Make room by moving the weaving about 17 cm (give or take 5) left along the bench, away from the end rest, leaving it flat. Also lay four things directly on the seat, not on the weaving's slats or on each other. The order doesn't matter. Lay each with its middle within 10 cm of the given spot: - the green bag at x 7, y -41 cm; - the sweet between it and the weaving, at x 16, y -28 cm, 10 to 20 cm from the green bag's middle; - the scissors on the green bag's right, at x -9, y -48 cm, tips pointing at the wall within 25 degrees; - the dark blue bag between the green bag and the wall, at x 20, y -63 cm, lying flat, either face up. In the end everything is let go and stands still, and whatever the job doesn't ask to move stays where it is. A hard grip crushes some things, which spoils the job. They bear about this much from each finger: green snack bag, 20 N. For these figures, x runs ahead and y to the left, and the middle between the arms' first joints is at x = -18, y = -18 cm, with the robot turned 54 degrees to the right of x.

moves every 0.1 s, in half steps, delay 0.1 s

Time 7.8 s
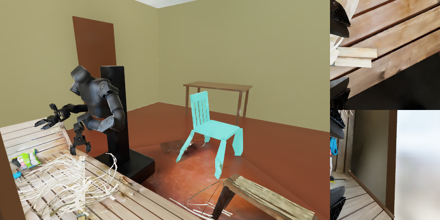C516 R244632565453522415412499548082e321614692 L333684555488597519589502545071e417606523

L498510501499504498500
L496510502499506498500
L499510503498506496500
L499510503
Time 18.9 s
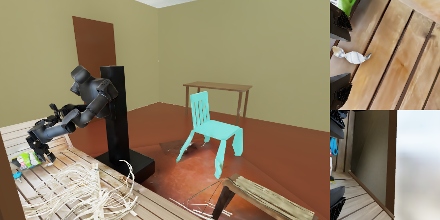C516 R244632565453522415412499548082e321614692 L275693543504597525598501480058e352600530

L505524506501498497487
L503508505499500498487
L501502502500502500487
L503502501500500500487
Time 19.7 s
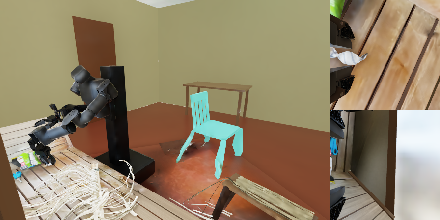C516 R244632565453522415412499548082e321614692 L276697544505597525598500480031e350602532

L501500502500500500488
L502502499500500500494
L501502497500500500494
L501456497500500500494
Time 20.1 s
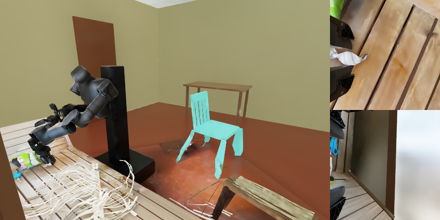C516 R244632565453522415412499548082e321614692 L276697545505597526598500480030e351602532

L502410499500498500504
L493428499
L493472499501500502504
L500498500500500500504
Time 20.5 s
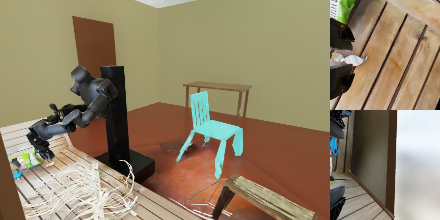C516 R244632565453522415412499548082e321614692 L276686545504597525598501481024e355600527

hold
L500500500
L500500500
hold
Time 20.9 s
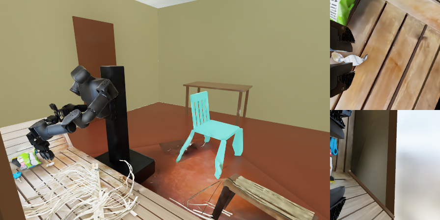C516 R244632565453522415412499548082e321614692 L276686545504597526598501481020e355600527

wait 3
L503504496500504500514
L505508493500506500512
L505510491500506500524
L503508492500508500518
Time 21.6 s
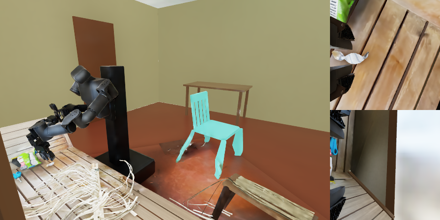C516 R244632565453522415412499548082e321614692 L277687544505597526598500479030e355600527

L503512492500508500524
L502516495500506500517
L503522501500504500509
L501524506
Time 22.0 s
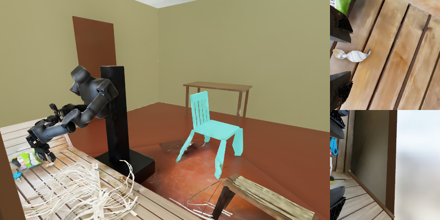C516 R244632565453522415412499548082e321614692 L278690542506597525597500474054e353600528

L503524510
L503520510
L501510506
L501508506500500500494
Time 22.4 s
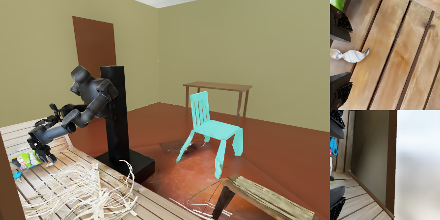C516 R244632565453522415412499548082e321614692 L278694543506597525597500474055e352601530

L500510504500500500494
L501512506500500500493
L501510506
L501510506
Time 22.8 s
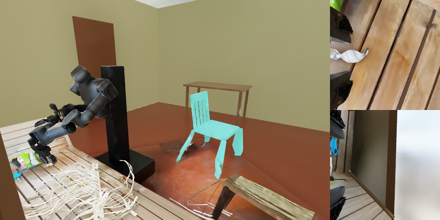C516 R244632565453522415412499548082e321614692 L278696543506597525597500474050e352601531

L501510506
L501506506500502500494
L500502504500502500494
L499500503502500499487
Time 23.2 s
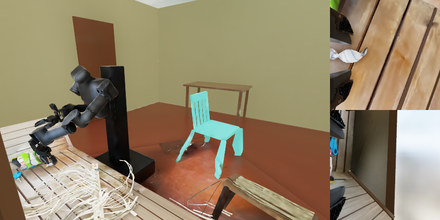C516 R244632565453522415412499548082e321614692 L278697544506597524597500474046e351602532

L499500503502500499487
L499500503500500500487
L498498505500500500487
L500500500500500500487
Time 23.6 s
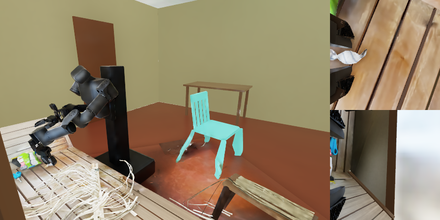C516 R244632565453522415412499548082e321614692 L278697544506597525597500474032e351601532

L502502499500500500487
L502502499500500500490
L502502499500500500494
L502500499500500500494
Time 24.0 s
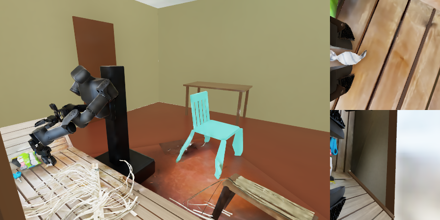C516 R244632565453522415412499548082e321614692 L278697544506597525597500474028e351601532

L500500500500500500494
L500502500500500500504
hold
hold
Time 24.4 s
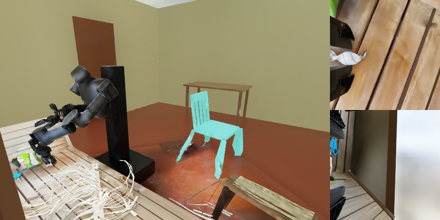C516 R244632565453522415412499548082e321614692 L278697544506597525596500474028e351601532

L500490500
L500480500
L503454496
L505430493
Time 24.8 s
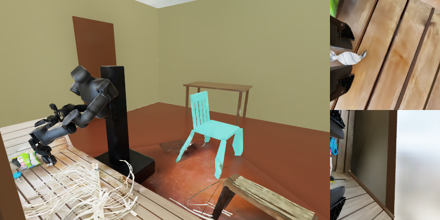C516 R244632565453522415412499548082e321614692 L279695544507597525596500474028e352601530

L501448493
L496480497
L498496501
L498496501
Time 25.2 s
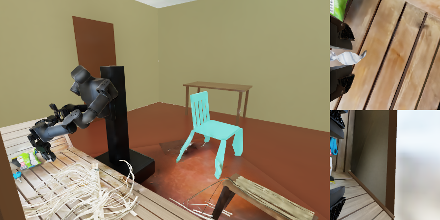C516 R244632565453522415412499548082e321614692 L280688543506597525597500474028e357600526

L498496501
L498496501
L498496501
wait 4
L528500493500490500500
L557498484500478500500
L578504478499472498500
L547502491500484500500
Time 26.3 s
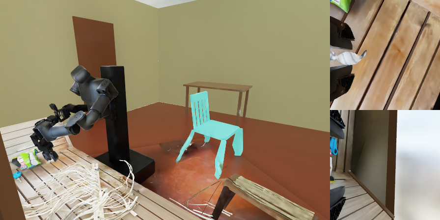C516 R244632565453522415412499548082e321614692 L286687541504597525599500484028e365602522

L546502494502486499500
L556498487500480500500
L576504477500474500500
L544502490501484502500
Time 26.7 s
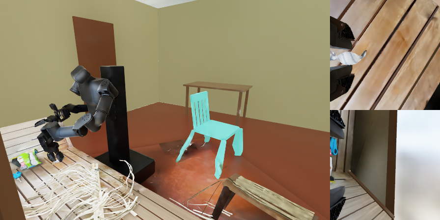C516 R244632565453522415412499548082e321614692 L297686538501597525600500497028e379603518

L544502490500484500500
L554498488500478500500
L575502480500472500500
L546502489500484500500
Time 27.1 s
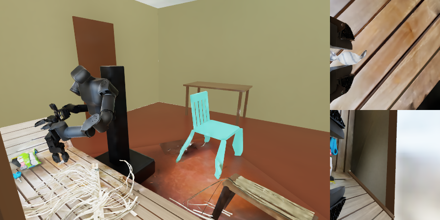C516 R244632565453522415412499548082e321614692 L308686535497597525599500512028e393604516

L545502492500484500500
L556500487501478502500e569502509
L576504479502474499500e584496513
L546502489500484500500
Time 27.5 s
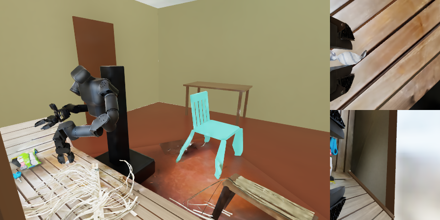C516 R244632565453522415412499548082e321614692 L319686532493597525597501526028e406603517

L544500490500484500500
L556500487500478500500
L576502479501472497500
L545502492500484500500
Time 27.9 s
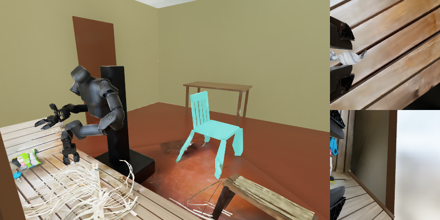C516 R244632565453522415412499548082e321614692 L330686529490597524592500540028e417600519

L544506490500484500500
L556510487500478500500
L559512485499480498500
L533534495500490500500
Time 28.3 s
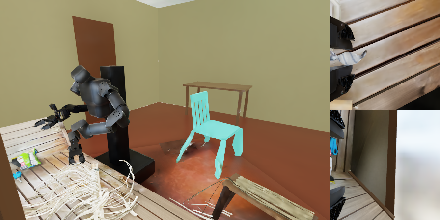C516 R244632565453522415412499548082e321614692 L340687526486597522586500552028e427597521

L513558500
L510556502
L504542505
L501522502500500500518e498516510
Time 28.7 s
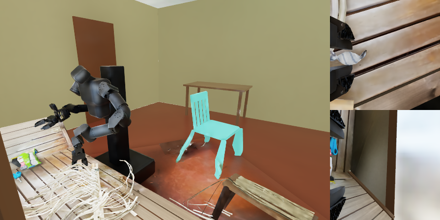C516 R244632565453522415412499548082e321614692 L343695525486597521584501554028e428598522

L502510504500500500518e500512509
L504502503502500499515
L501502502500500500507
L500502500
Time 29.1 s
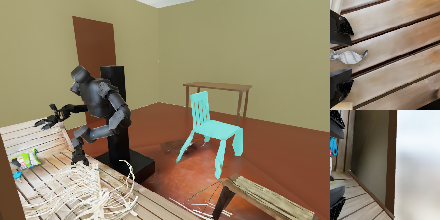C516 R244632565453522415412499548082e321614692 L343697526486597522584500554044e428599523

hold
hold
hold
L501476497
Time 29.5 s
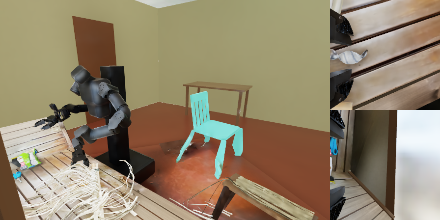C516 R244632565453522415412499548082e321614692 L343697526486597522584500554045e429599523

L503450496
L505434491
L504432489
L500460491
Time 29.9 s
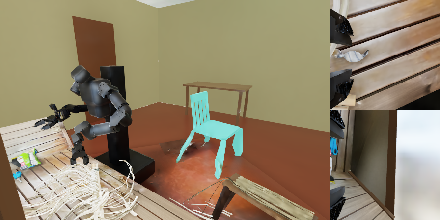C516 R244632565453522415412499548082e321614692 L344688525486597522584500554045e431596522

L499486494
hold
hold
R503512496494508492500 L510470493
R505524496489514485500 L520444486
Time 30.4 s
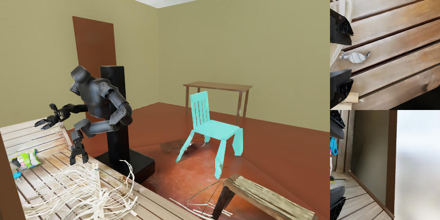C516 R244632565452522415413500549082e321614692 L344684525485597522584500554045e432593522

R510530493487514482500e502500499 L520436477
R508530494489514481500e489500505 L528442475
R510534493489514481500 L536442474
R510528493488514484500 L534452475
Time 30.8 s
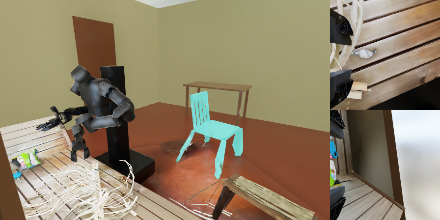C516 R245638564446521419420515558082e323614690 L349672521485596522584500554045e438585521

R510530493488514484500e496506495 L540460472500500500508
R507530492487516482500e484508499 L551464471500500500508
R509530491490514483500 L553468466497498499507
R511528490487514482495 L553472468499500498509
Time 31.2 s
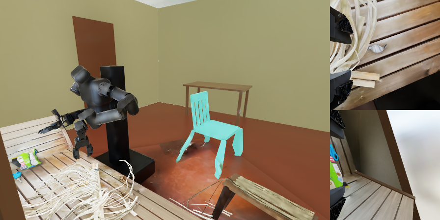C516 R246643563439521423429530564082e324616688 L358664516485597522584500554051e444573523

R510530493487516482495e498510487 L554470470500500500507
R508530494490514483500e482510495 L554472465498498501506
R511528490488512484500 L555470467500500500508
R509530491487516482500 L557468466499500498507
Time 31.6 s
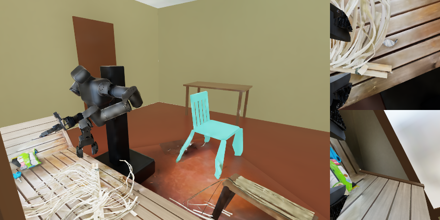C516 R247649562434522428441544568078e325618685 L369659510485596522584500554058e450561526

R508530494487516482500e492514484 L553470466497498499505
R507528492487514482500e478514491 L553470466498498501508
R510530489488514484500 L557470466500500500507
R511528490488514484500 L555472467499500498505
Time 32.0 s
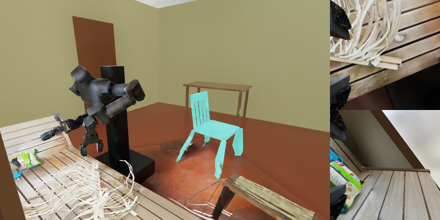C516 R248654561429525434456557569077e325620681 L379653504485597522584500554065e453552530

R510534493486518480500e499514474 L532484483e499468507
R510538493484520476500e483520473 L511494495e496480500
R515542484482520476495
R514542487481522474495
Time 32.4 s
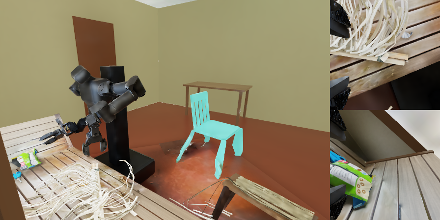C516 R250662560424529442475570567077e326623675 L385650501486597521584500554069e453546532

R503548483481522474495e470526457
R494550478482522476500e460530453
R494528483490512489500
R490518483495506494500
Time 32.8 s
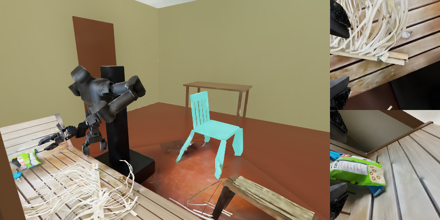C516 R250671558421536450498580560072e321628667 L385650501486597521584500554069e453546532

R482524486494506492500e465514479
R476522487495506494500e454516478
R482516486496504495500
R489512487496504495500
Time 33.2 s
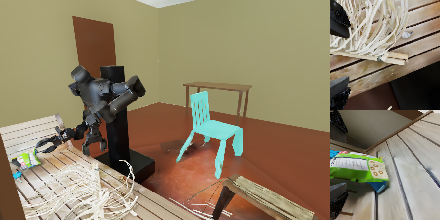C516 R246675555421538452505582557072e315630662 L385650501486597521584500554069e453546532

R489510492e466508485
R488510494498504496500e455508490
R493506490
R497504490497500499500
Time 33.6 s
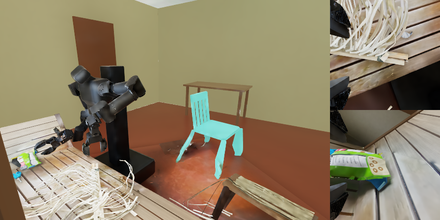C516 R244678554421540453509583555072e310632660 L385650501486597521584500554069e453546532

R494506496497502499500
R494506496498504496500e460504490
R492504497e448504489
R496498491
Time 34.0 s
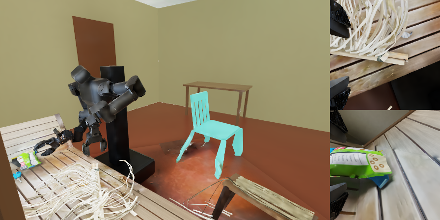C516 R243679554421541454512584554072e307632658 L385650501486597521584500554069e453546532

R504500494
hold
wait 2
R481510489
R464518480
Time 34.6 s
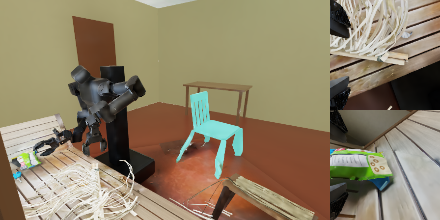C516 R243680552421541454512584554072e303633657 L385650501486597521584500554069e453546532

R453518476
R455518475e457502470
R464516480e454500473
R473506480
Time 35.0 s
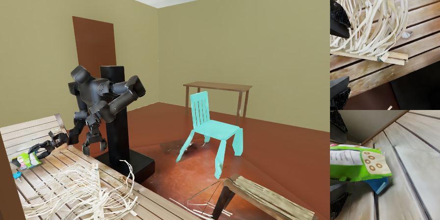C516 R234684548421541454513584554072e298633652 L385650501486597521584500554069e453546532

R481508484
R481510487
R488504493500500500495e475498490
R496498497500500500495e473496495
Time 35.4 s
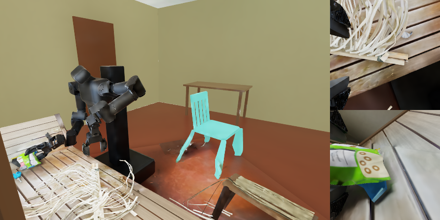C516 R230686546421541454512584554072e294633648 L385650501486597521584500554069e453546532

R504496498499498503495
R507500501500498500492
R504500503500500500492
R503500501500500500492
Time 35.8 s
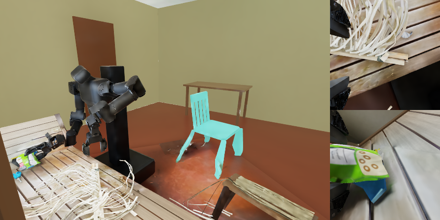C516 R231686546421540454511584554065e291633648 L385650501486597521584500554069e453546532

R502500499500500500492
R502500499500500500492
R502500499500500500492
R500500500500500500492
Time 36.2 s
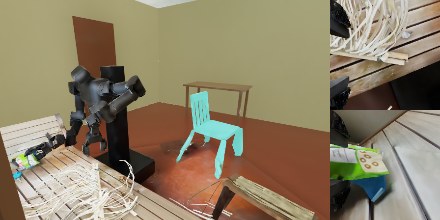C516 R231686546421540454512584554058e291633648 L385650501486597521584500554069e453546532

R500500500500500500492
R500500500500500500493
R500500500500500500494
R500500500500500500495
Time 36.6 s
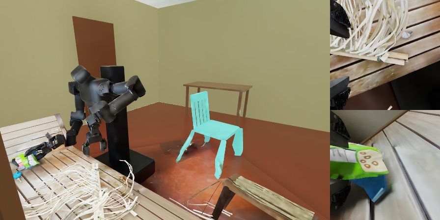C516 R231686546421540454512584554054e291633648 L385650501486597521584500554069e453546532

R500500500500500500506
R508484498
R518468496
R530456488e484498499
R538454486e486498493
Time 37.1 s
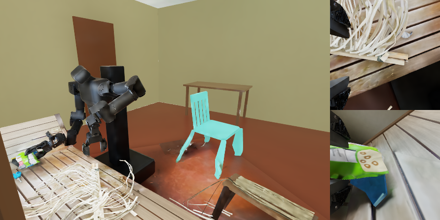C516 R233682546421541455512583554054e291633648 L385650501486597521584500554069e453546532

R525466483
R509488491
hold
hold
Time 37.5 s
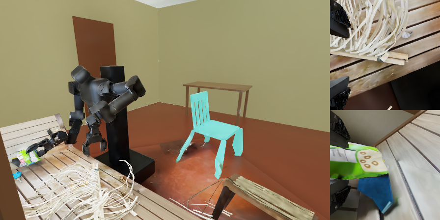C516 R237677544421541454512584554054e290633648 L385650501486597521584500554069e453546532

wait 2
R529500495499492494500
R559502489499484489500
R578506487498480487500
R579508489500480487500
R579506489500480487500
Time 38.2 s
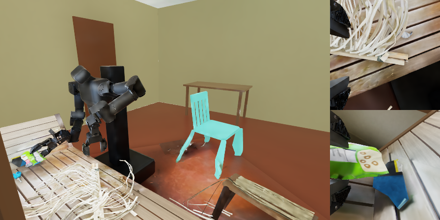C516 R248678542429545446512583554054e289632652 L385650501486597521584500554069e453546532

R579506489500480487500
R579506489498480487500
R576506488498480487500
R577506490499480485500
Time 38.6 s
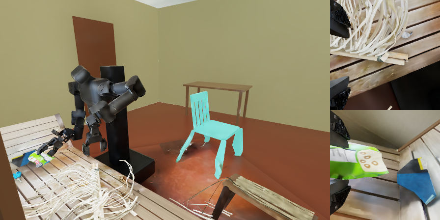C516 R263679539442551437512582556054e289632656 L385650501486597521584500554069e453546532

R577504490499480485500
R577502490498480487500
R576504488498480487500
R577506490500480487500
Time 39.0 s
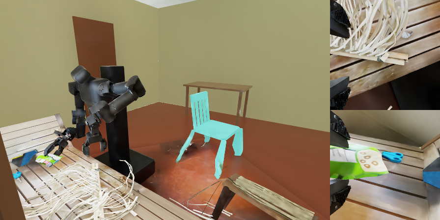C516 R278680537456556429512581557054e289631659 L385650501486597521584500554069e453546532

R577504490500480487500
R579502489498480487500
R577506490498480487500
R575512491500480487500
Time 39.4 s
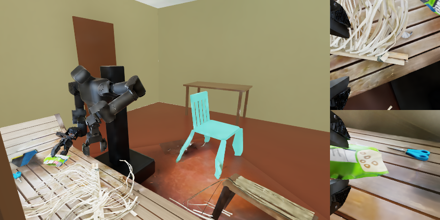C516 R294681535472559424512581558054e288631660 L385650501486597521584500554069e453546532

R560510491499484489500e512500506
R535524494500490496500e517502503
R515546499
R504548503
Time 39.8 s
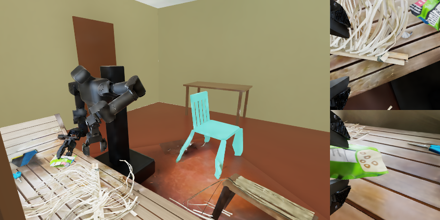C516 R304685533482560422511580559054e290631661 L385650501486597521584500554069e453546532

R503534501
R499514494499500498514
R499502489499500498509
R496494487500500500521
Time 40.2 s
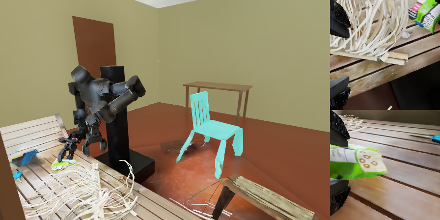C516 R304691533483560422511580559059e291631660 L385650501486597521584500554069e453546532

R496496487500500500515
R503496510500500500512
R508500536500500500505
R513504551
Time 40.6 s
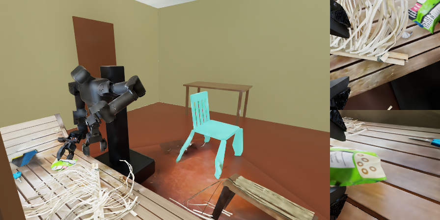C516 R304689533482560422511580559077e291631660 L385650501486597521584500554069e453546532

R516504552
R514482544
R513464540
R513436532
